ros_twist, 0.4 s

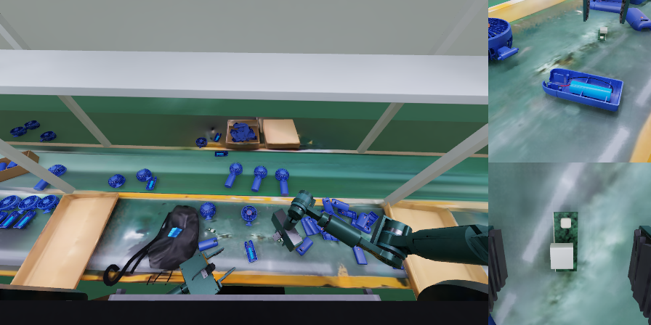R 292 -175 50, 0 0 -100, 90 43 0, 54. L 188 74 114, 56 -79 -26, -82 -58 0, 80. Base. Camera 60 0 893, 64 0 -77, 0 -100 0

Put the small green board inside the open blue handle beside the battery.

right_twist: {linear: {x: 0.010, y: -0.018, z: -0.049}, angular: {x: 0.00, y: 0.00, z: 0.02}}
right_gripper: {position: 0.028}
left_twist: {linear: {x: 0.000, y: 0.000, z: 0.000}, angular: {x: 0.00, y: 0.00, z: 0.00}}
left_gripper: {position: 0.080}
cmd_vel: {linear: {x: 0.000, y: 0.000}, angular: {z: 0.000}}
